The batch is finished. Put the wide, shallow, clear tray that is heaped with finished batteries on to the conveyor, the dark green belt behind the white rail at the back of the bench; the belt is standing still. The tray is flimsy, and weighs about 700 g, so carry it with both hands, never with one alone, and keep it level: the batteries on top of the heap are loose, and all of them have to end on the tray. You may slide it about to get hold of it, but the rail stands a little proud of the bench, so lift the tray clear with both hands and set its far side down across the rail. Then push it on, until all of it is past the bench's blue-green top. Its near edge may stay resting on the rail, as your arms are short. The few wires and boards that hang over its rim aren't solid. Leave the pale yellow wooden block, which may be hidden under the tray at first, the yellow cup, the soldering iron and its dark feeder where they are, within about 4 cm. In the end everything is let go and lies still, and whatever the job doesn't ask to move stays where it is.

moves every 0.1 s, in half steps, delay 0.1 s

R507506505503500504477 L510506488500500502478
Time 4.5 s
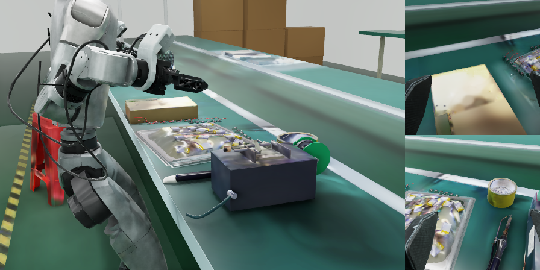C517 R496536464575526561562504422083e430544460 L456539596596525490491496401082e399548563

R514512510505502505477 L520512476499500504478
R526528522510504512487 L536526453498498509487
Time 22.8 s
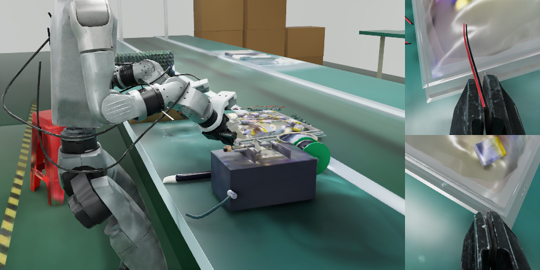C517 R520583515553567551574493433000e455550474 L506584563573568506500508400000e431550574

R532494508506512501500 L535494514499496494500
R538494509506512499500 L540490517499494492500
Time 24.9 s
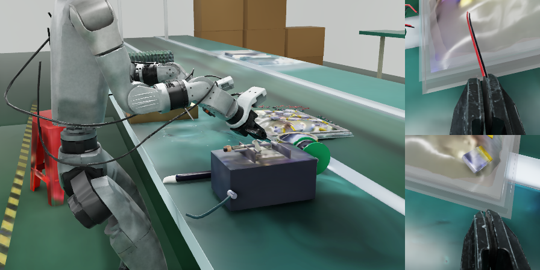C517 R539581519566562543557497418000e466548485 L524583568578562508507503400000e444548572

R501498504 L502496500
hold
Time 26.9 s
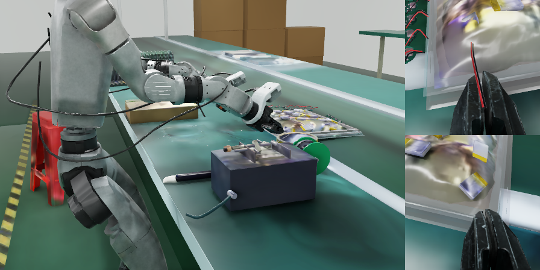C517 R551579523573555540550497413000e475542491 L536580570582557509511500401000e453543569

R500500500500500500500 L500500500500500500500
R504490499 L487496494
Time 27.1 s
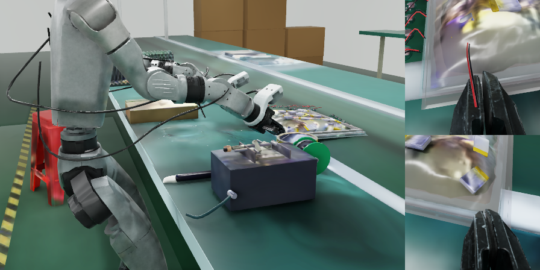C517 R550580522572557540549498413000e475541491 L535580571581557510512501401000e454543569

R509492506 L505492493
hold
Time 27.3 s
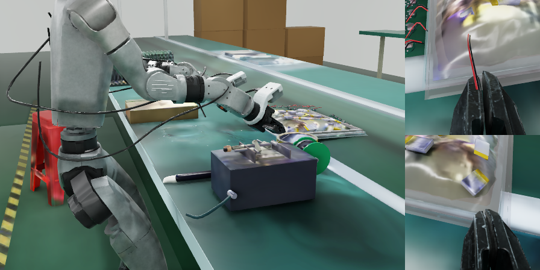C517 R551579523572556541550498414000e475541491 L536580570582557509511500401000e453544569

R502496500
R502494500
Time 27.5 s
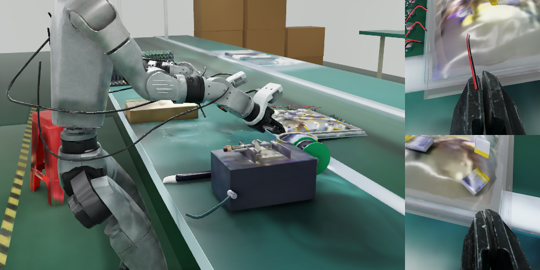C517 R551580523572556541550498414000e475541491 L535580570582557509511500401000e453544569

R504494499
hold
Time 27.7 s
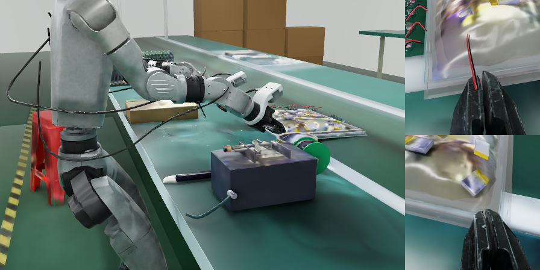C517 R551579523573555541550498413000e475541491 L535580570582557509511500401000e453544569

hold
hold
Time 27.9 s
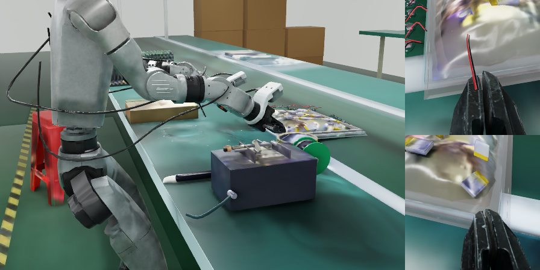C517 R551579523573555540550497413000e475541491 L536579570582557509511500401000e453544569

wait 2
R491498498 L496498499
R483494495502502500500 L489496496500498498500
R470494491504504499500 L480498493501498496500
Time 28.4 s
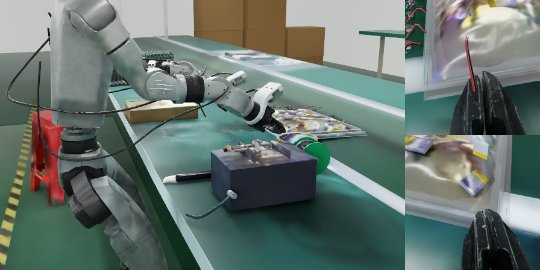C517 R550579522573556540549498413000e474543491 L535578570582556509511500401000e452544569

R462494495504504497500 L472504493501496496500
R469502496504504497500 L475512495501496496500
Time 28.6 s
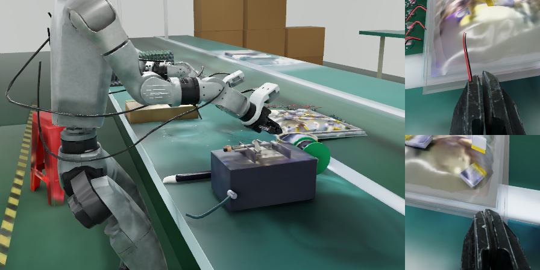C517 R547579521573555539547500412000e470545490 L533579569583555510512500401000e450546569

R479508498503506495500 L481516495501498494500
R492516501504504497500 L491520498501498496500
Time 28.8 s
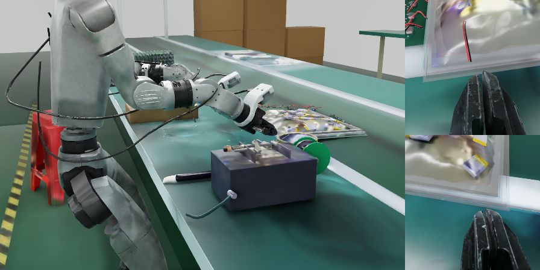C517 R545580521575555538546500411000e468546490 L531580569583554511513499401000e448547569

R496520503504504497500 L497522496503500495500
R505518503 L504522501
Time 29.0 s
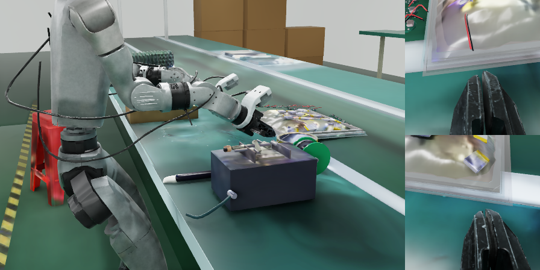C517 R545581521575553538545500411000e467547490 L531581569584553511514499401000e447548569

R511514504 L509520502
R513506506 L511514502
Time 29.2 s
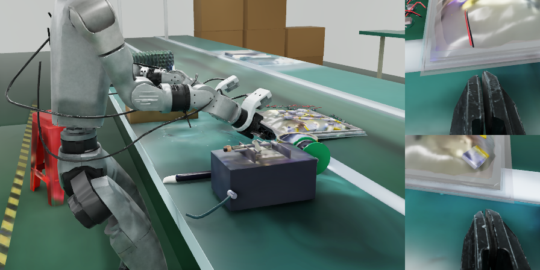C517 R546582522576553538545500411000e468546491 L532582569585552512514499401000e448547568

R513506502 L513510502
R506504501 L506508501
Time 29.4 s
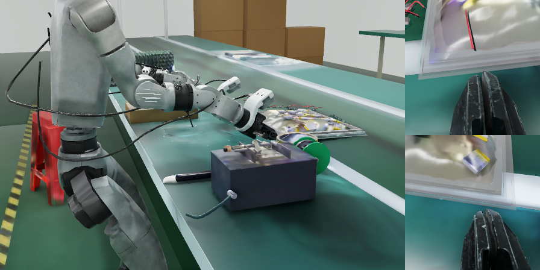C517 R547582522576553538545499411000e469545491 L533583570585552512514499401000e449547568

R502504502 L502508500
L498506498
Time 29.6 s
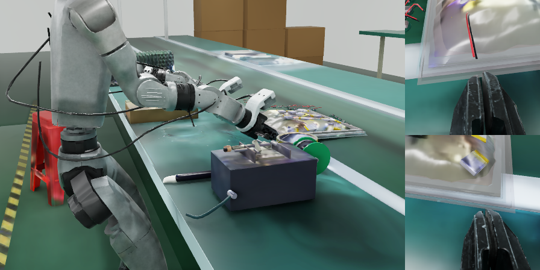C517 R547583522576553538545500411000e470545491 L534583570585552512514499401000e450547567

L498504498
L498504498
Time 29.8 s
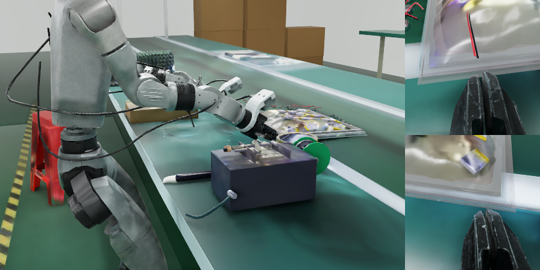C517 R547583522576554538545500411000e470545491 L534583570585552512514499401000e450547567

L498504498
L498504498
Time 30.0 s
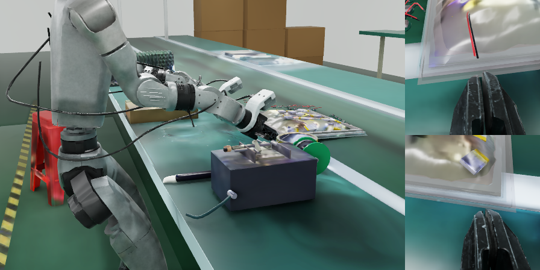C517 R547583522576553538545500410000e470545491 L534583570585552512514500401000e450547567

L498504498
L498504498
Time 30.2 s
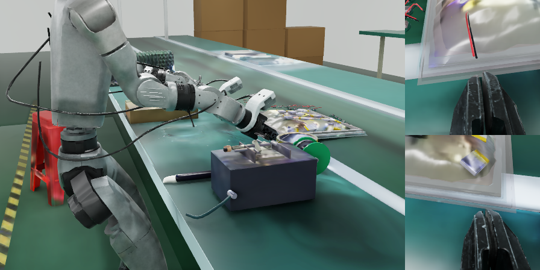C517 R547583522576553538545500410000e470545491 L534583570585552512514500401000e450547567

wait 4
R502500502 L504498501
R504498501 L506496501
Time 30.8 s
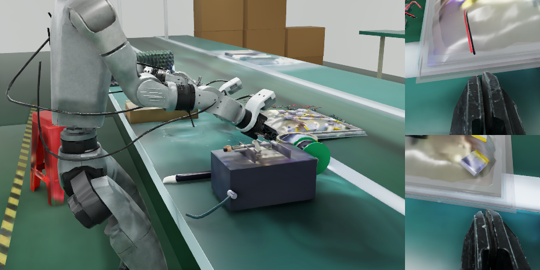C517 R547583522576553538545500410000e470545491 L534583570585552512514500401000e450547567

R509496502 L509496502
R511494504 L513494504
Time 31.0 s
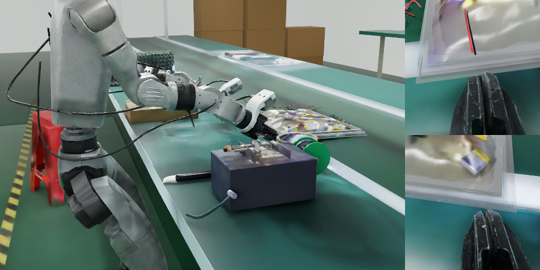C517 R548583522576553538544500410000e471544491 L534584570584552512514500401000e450546567

R513494504 L517492505
R513496504 L520492507
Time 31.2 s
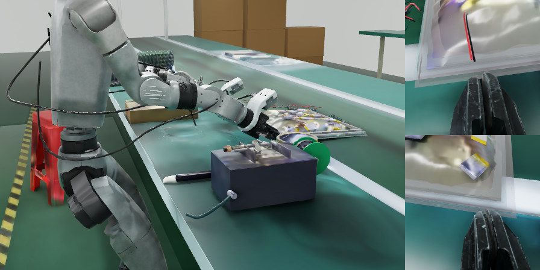C517 R549582523576553538545500411000e472544492 L535583570584553511513500401000e451546567

R515494503 L520492509
R515496505 L520492510
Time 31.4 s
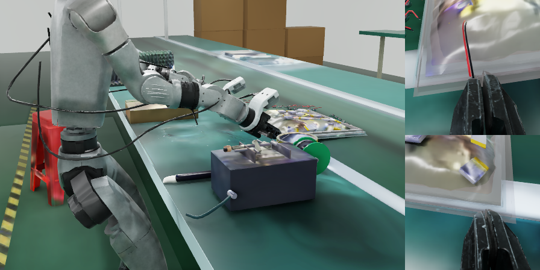C517 R550582523576553538545500411000e473543492 L537583570584553511513500401000e453545567

R517496505 L522492510
R517498503 L522494508
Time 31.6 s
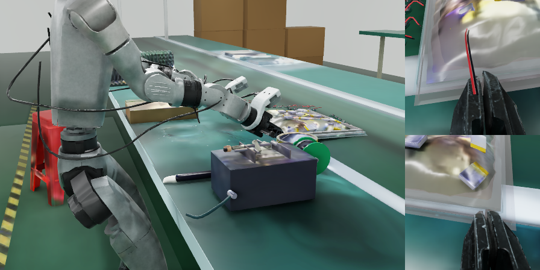C517 R551582523576553538545500411000e474542492 L538583571584553511513500401000e454544566

R514498501 L520496509
R513500502 L518498507
